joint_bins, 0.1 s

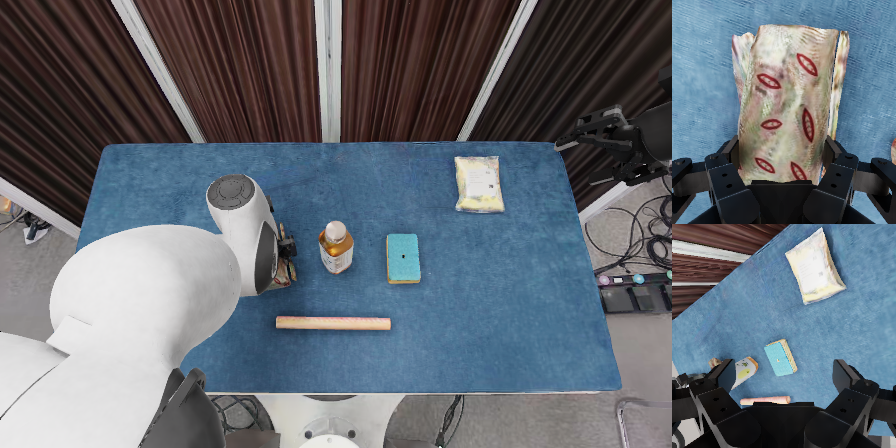R joints -74 13 55 -109 21 113 -52, 569 -373 320, 13 48 -87, -33 -80 -50, 85. L joints -40 20 25 -142 -23 157 -58, 455 162 39, -2 -1 -100, 33 -94 0, 67. Camera 199 -8 883, 39 3 -92, 6 -100 -1

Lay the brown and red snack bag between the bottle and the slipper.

128 128 128 128 128 128 128 254 129 129 127 128 127 129 129 201
